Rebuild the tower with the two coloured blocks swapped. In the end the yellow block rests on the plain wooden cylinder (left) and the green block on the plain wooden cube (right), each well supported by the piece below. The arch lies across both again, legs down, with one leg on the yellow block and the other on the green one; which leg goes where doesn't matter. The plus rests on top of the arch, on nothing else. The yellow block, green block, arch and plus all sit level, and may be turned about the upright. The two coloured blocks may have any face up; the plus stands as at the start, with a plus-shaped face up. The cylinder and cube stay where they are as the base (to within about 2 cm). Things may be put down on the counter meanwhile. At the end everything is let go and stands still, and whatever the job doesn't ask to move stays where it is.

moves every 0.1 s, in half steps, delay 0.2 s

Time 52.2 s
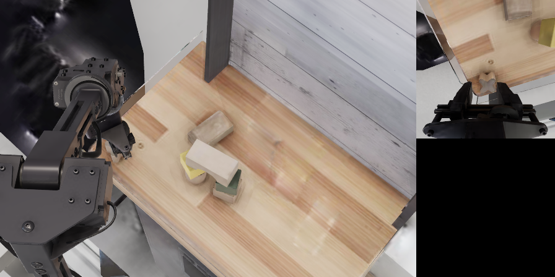C567 R472712339504600502545500411038

hold
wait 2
R504510498
R506518497
R508520495
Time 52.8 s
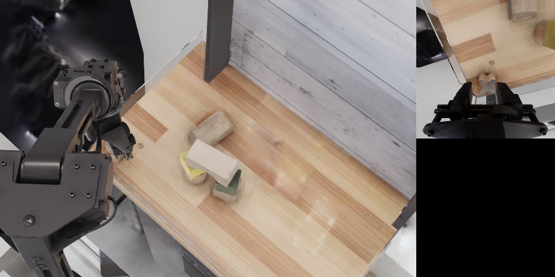C567 R471713339504600502548500412038

R506516495
R506514497
R504516498
R504516498
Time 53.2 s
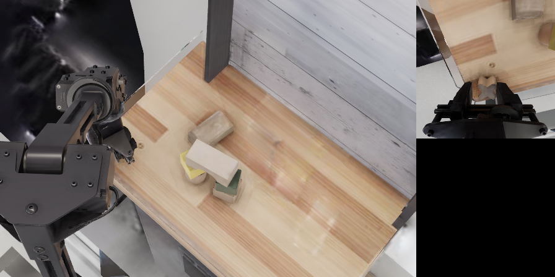C567 R472716338504600502549500413038

R504516498
R504508498
R504504498
R504502498
